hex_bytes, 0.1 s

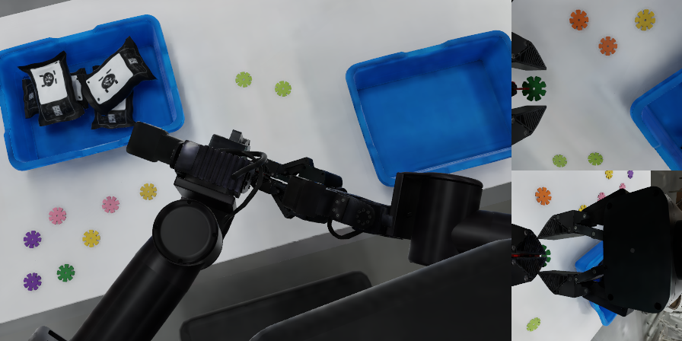R -6 891 205, -72 55 42, 33 -26 91, 2. L -34 898 216, 10 96 25, 33 -27 90, 43. Camera 1008, 0 97 22, 100 0 0

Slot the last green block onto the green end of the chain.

7F67FB8048237F7831FFF8767917D48327EF80893E
